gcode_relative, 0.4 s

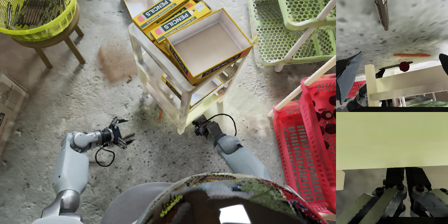R 503 -41 13, 57 48 -67, 67 -75 3, 7. L 406 242 48, 43 -62 -66, 89 43 18, 92. Camera 115 38 1232, 32 3 -95, 11 -99 0

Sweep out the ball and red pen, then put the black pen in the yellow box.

T1 G91 G1 X-20.5 Y19.5 Z0.1 A0.4 B0.4 C4.9 S0.0
